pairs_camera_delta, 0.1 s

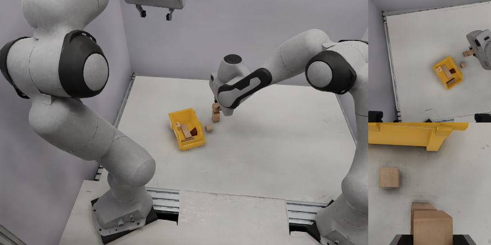R 161 -84 1274, -9 57 81, -31 -79 52, 30. L -94 -360 907, 1 67 74, 97 19 -18, 78. Camera 993, 0 -67 -74

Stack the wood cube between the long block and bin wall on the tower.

R: position x=+4 y=+3 z=-3 rotation rx=-0.5 ry=-0.9 rz=-0.1 grip=-10 | L: position x=+0 y=+0 z=+0
